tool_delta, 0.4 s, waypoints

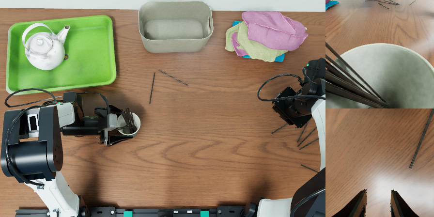R 379 780 264, 1 98 18, 69 13 -71, 21. L -81 840 230, 97 23 7, 7 0 -100, 66. Camera 904, 3 94 33, 100 -3 0

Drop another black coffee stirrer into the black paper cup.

R564538504487490521501 L500500500500500500499
